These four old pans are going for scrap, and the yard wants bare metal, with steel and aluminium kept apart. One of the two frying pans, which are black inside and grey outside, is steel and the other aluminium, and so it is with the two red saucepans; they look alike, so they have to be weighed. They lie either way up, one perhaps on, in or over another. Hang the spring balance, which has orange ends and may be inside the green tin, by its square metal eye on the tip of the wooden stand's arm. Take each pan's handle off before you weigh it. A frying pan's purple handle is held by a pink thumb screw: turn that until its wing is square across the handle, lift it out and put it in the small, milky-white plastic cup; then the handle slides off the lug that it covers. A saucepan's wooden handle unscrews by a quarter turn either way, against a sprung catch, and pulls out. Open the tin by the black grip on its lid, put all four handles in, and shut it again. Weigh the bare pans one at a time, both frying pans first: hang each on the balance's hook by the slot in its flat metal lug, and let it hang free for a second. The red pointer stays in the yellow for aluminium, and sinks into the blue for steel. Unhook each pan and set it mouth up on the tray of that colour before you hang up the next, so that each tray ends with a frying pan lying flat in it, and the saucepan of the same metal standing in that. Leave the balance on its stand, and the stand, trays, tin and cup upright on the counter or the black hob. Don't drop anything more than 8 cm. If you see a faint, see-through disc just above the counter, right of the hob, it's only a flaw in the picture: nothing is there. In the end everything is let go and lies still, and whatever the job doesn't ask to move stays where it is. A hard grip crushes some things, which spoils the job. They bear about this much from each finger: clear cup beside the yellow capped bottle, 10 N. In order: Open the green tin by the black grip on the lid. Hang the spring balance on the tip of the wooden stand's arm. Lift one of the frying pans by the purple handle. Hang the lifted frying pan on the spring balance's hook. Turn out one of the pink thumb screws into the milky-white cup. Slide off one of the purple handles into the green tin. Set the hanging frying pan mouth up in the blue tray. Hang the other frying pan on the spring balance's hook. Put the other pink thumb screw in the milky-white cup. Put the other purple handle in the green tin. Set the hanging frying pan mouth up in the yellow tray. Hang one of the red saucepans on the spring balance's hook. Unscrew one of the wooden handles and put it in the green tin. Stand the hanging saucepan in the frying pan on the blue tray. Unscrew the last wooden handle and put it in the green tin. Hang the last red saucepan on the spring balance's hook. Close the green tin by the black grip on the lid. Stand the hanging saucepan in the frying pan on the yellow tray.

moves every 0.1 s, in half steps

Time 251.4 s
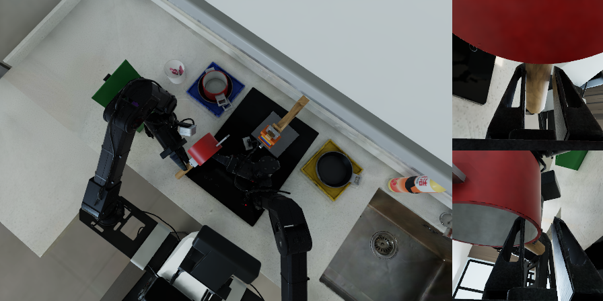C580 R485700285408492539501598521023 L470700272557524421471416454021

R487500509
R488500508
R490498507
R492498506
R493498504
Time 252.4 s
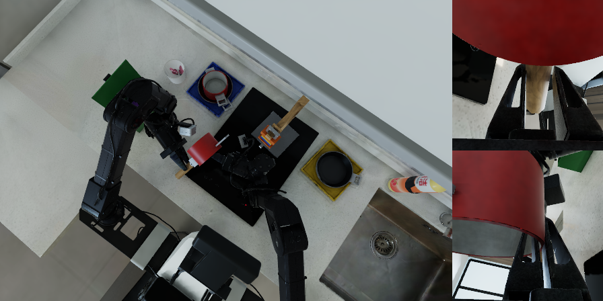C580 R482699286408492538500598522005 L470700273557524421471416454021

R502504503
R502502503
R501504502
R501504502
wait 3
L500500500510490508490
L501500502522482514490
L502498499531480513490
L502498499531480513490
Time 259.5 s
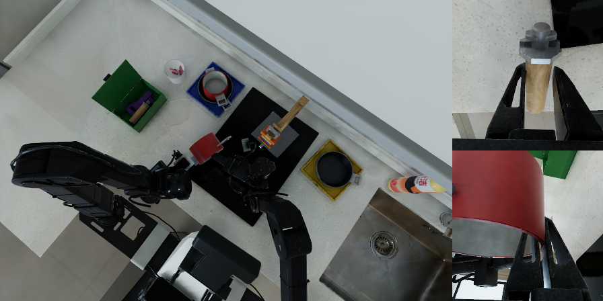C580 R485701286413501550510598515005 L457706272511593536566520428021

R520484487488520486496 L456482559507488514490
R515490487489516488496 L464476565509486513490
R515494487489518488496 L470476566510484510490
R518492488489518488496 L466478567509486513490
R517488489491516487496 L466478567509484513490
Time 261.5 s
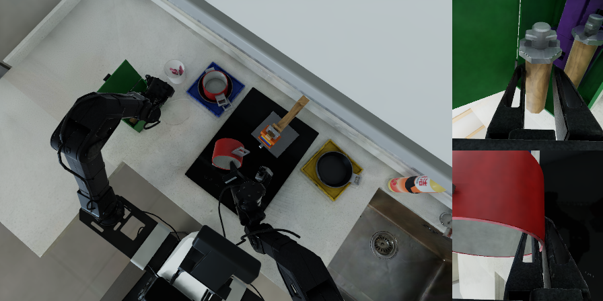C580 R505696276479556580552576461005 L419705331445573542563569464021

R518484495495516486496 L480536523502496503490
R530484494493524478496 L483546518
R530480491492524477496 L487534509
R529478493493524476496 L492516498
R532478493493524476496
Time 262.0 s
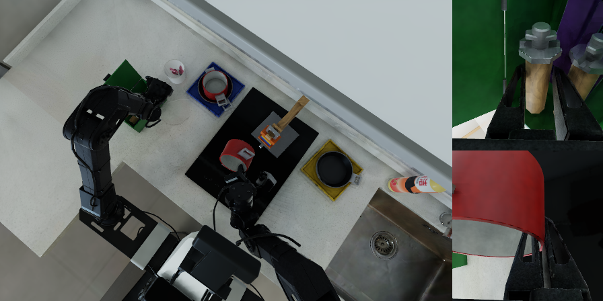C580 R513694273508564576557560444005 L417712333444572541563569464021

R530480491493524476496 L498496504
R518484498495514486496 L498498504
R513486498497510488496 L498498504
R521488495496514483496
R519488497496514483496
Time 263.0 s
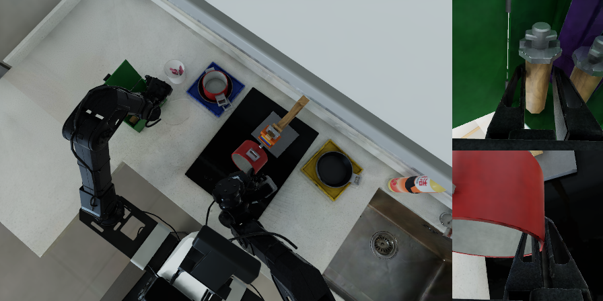C580 R522690270540562567558540429005 L416712334444571542563570465021

R512494497498506487496
R506496498500504493496
hold
hold
hold
hold
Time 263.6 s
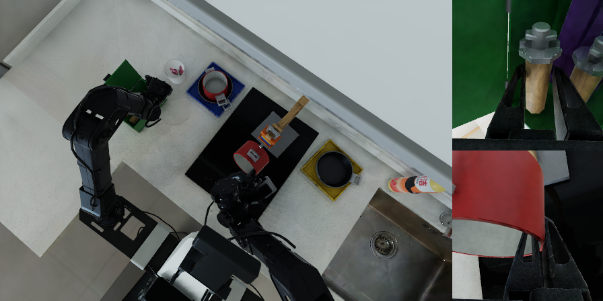C580 R523690270544560566558537428005 L416712334444571542563570465021

hold
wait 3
L500500500500500500514
L500500500500500500510
L500500500500500500507
hold
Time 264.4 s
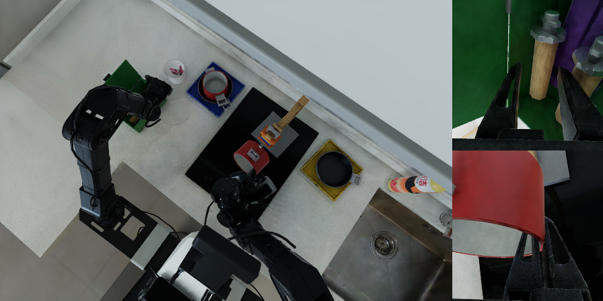C580 R523690270544560566558537427005 L416712334444571542563570465030

hold
hold
L508472494
L517444489
L525426490
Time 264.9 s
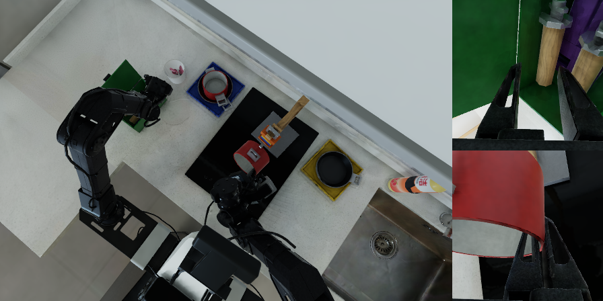C580 R523690270544560566558537427005 L417706331443572540563569465030

L526426492
L515456494
L508484502
L503498501
hold
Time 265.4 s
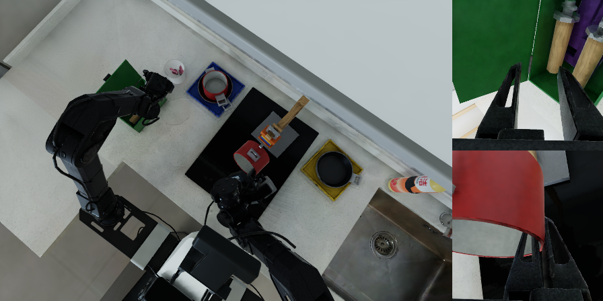C580 R523690270544560566558537427005 L420698331444572542563569465030

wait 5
R507496507497498499496
R513494515497494499496
R519498521
R522502519
R521508517
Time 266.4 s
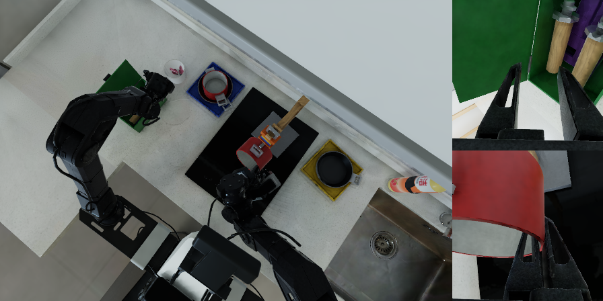C580 R526690273543561567560536429005 L420698331444572542563570465030

R520510518
R520514518
R518512517
R515514514
R513516513
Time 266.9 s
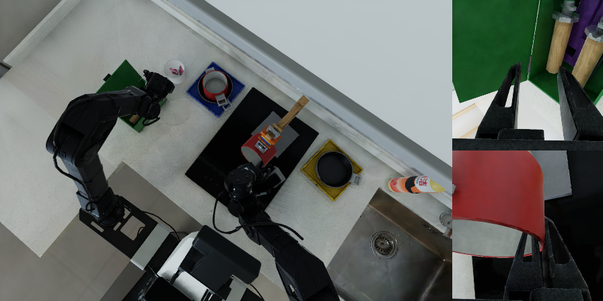C580 R529693277543561567560536428005 L420698331444572542563570465030

R508520509
R505520504
R503518501
R503518501
R503518501
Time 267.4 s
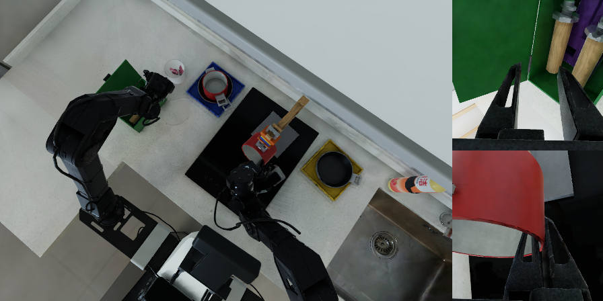C580 R530696278543560567559537429005 L420698331444572542563570465030

R503520498
R502516496
R502512496
R502508499
R502506499
R503506498
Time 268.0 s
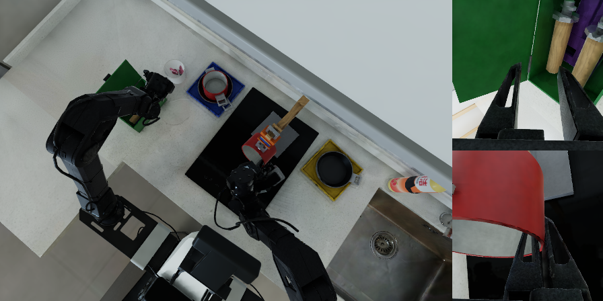C580 R530698278543560567559537429005 L420698331444572542563570465030

R503506498
R502504499
hold
hold
R502502499497500499536
R502502499497500499536
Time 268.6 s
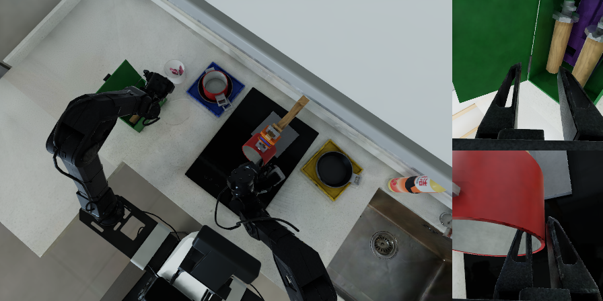C580 R531698278543561567560536428023 L420698331444572542563570465030

R500500500500500500526
R498498501501500502507
hold
hold
hold
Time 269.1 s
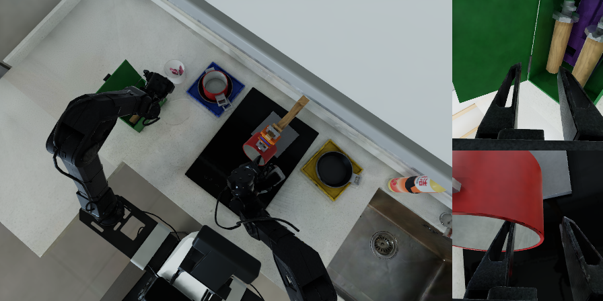C580 R530698278543561567560536428039 L420698331444572542563570465030

R491488487
R482476474
R475466466
R474464465
R484480477
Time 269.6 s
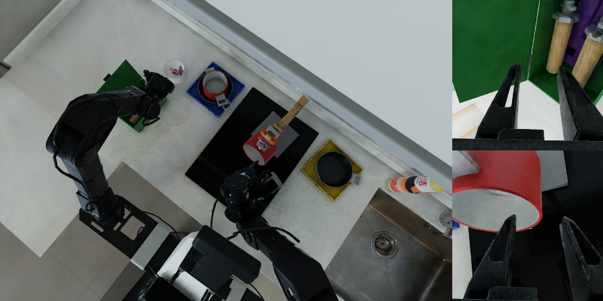C580 R527694273543561566559537428039 L420698331444572542563570465030

R492492488
R498500494
R498500497
hold
hold
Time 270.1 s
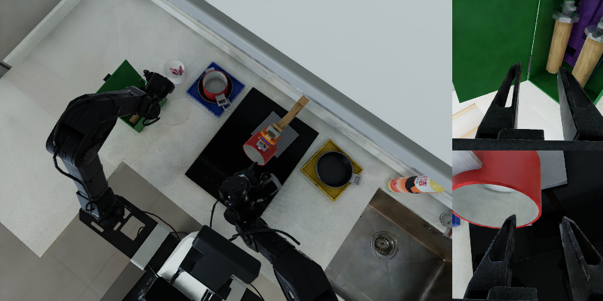C580 R526693271542561567559537428039 L420698331444572542563570465030

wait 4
L498486504502486492500
L496474508503472483500
L491466516504466481500
L490466517504466481500
L488468515504466481505
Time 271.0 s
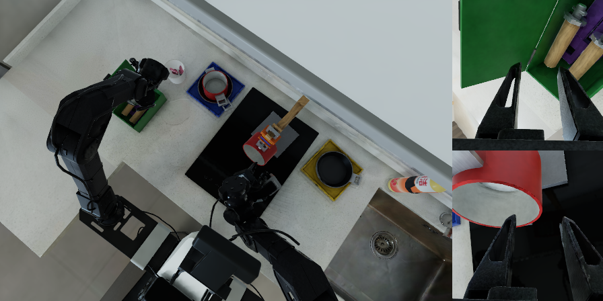C580 R526692271542561567560537428039 L419692332446579529579560485031

L488468515505466479505
L488470515504466478505
L487472516504466478500
L484474516504466481500
L484476516504466481500
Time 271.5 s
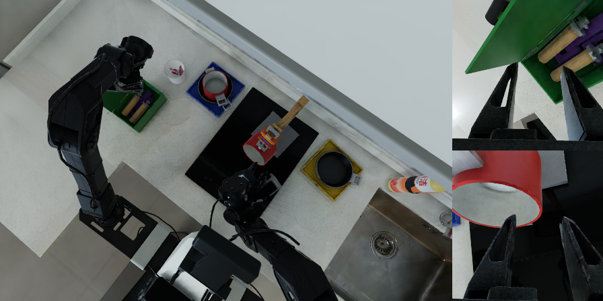C580 R526692271542561567560537428039 L416685335455588517589543512036

L485478517504466481500
L483478518505466479500
L483480518505466479506
L481480518504466481506
L479484519504466481506
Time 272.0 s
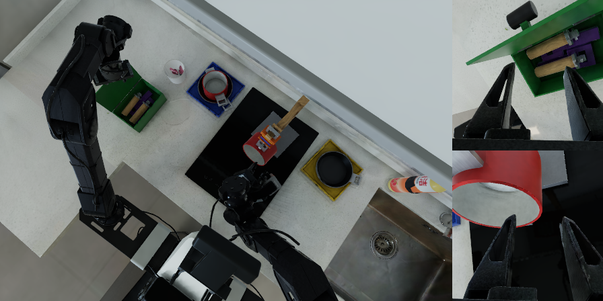C580 R526692271542561567560537428039 L413681339469595508588526540042

L477486520505464479500
L479488519505464479500
L477488520504466481500
L477492520502470482500
L479494519504474485500
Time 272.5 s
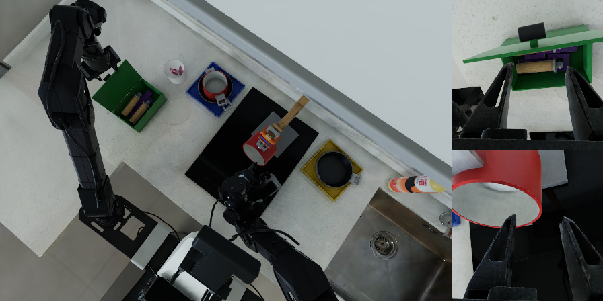C580 R526692271542561567560537428039 L409678343484599503575510565044

L483496514504478488500
L490498507503488493500
L490498507501488494506
L491498508500484490506
L486498512502482489500
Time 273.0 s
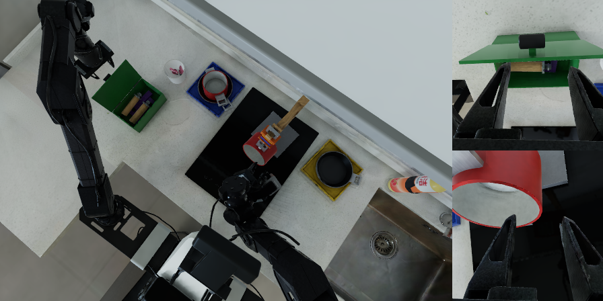C580 R526692271542561567560537428039 L406678345492600503566503575049

L485498513502482489500
L490498507503490493500
L493500504
hold
hold
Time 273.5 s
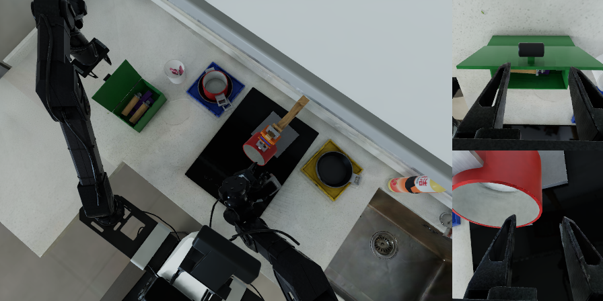C580 R526692271542561567560537428039 L405678346496600503561500579050

hold
L495518496497498495500
L491534494493496490500
L489536491490496490500
L491534494494498494500
L493528497
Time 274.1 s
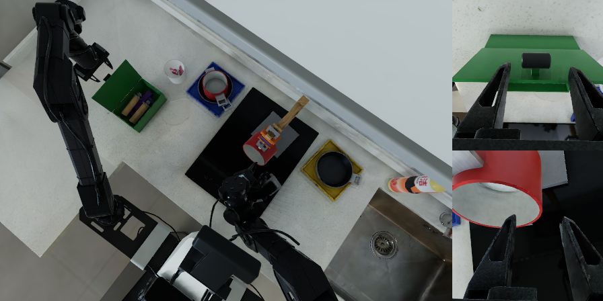C580 R526692271542561567560537428039 L403685346501600500560499580050

L498524497
L501516497
L502514499
L502514499
L502512499
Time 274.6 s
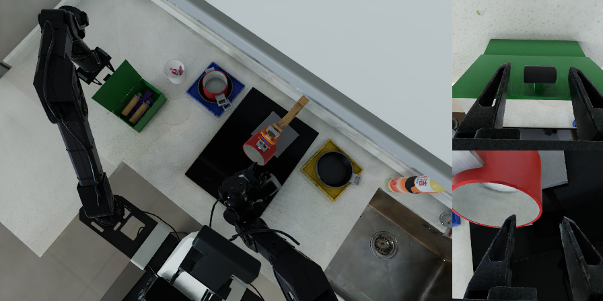C580 R526692271542561567560537428039 L403689345501600499559500580050

L502510499
L502508499
L502506499500500500460
L502502499500500500460
L500500500500500500465
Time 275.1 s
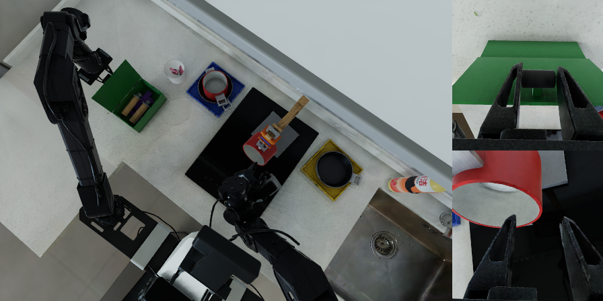C580 R526692271542561567560537428039 L403691346502600500559499580028

L501500497500500500474
L501500497500500500474
L501500497498500501474
hold
hold
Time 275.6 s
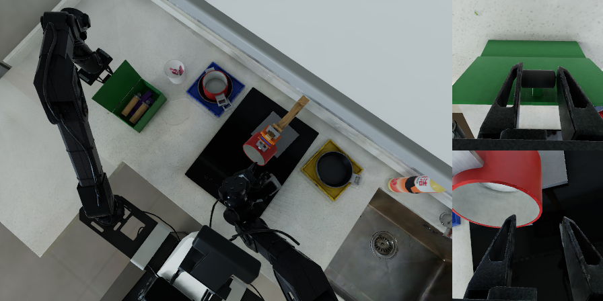C580 R526692271542561567560537428039 L403690345502600500559499581028

hold
hold
L514494488500500500508
L529488478
L539488471
L539494471
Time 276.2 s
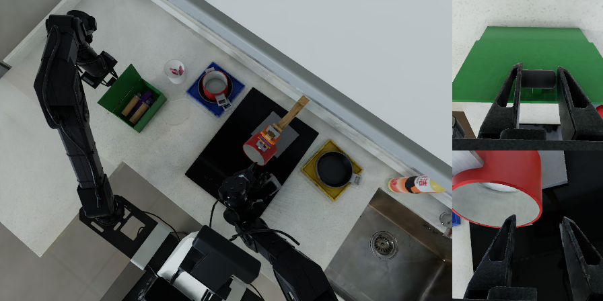C580 R526692271542561567560537428039 L408689341501600500559499581028

L537498473
L537502473
L537508473
L537512473
L538518474
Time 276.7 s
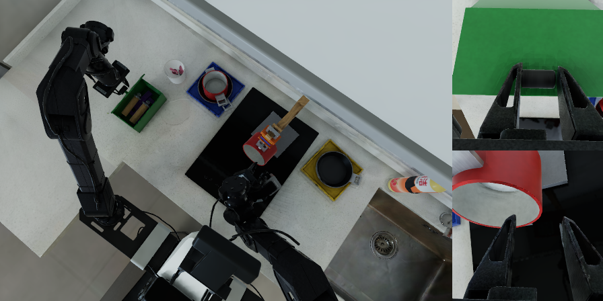C580 R526692271542561567560537428039 L417690335501600499559500581028

L535520476
L533524478
L531528479
L530532480
L526536482
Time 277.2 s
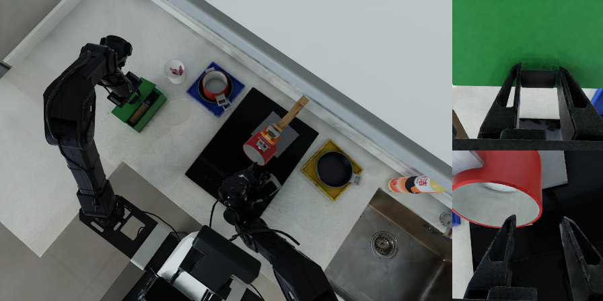C580 R526692271542561567560537428039 L424696330501600499559500581028

L522536485
L517532489
L513526491
L509516496
L506514498
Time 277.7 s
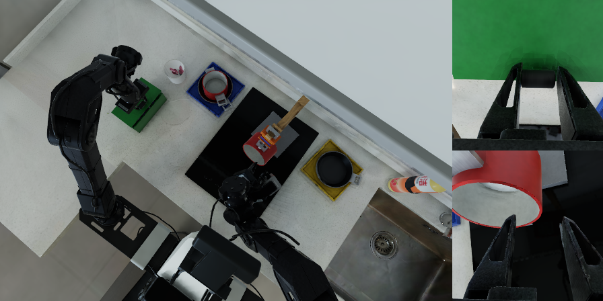C580 R526692271542561567560537428039 L428703327500600500559500580028

L506516498
L508518497
L506516498
L506516498
L506516498
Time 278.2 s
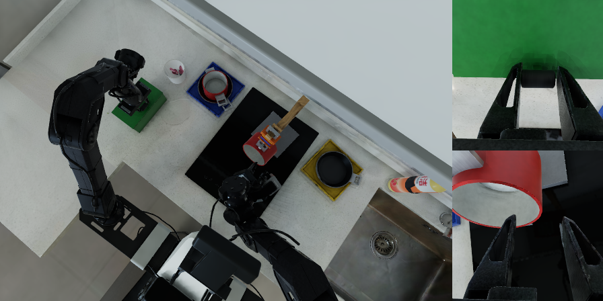C580 R526692271542561567560537428039 L428706326501600500560499580028

L506512498
L504506499
L504502502
L504502502
L503502501
L504502502
L503502501
L503502501
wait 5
L503502501499500498521
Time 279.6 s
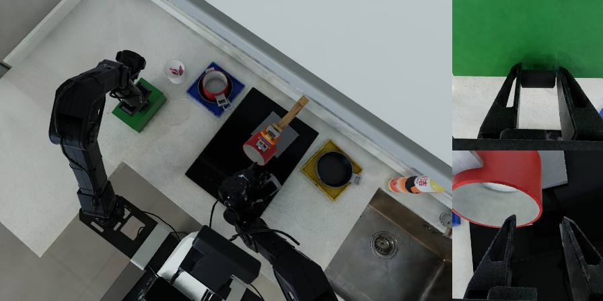C580 R526692271542561567560537428039 L429707326501600500559499581028

L503502501499500498521
L494498502501500504512
L493494504
L497496502
hold
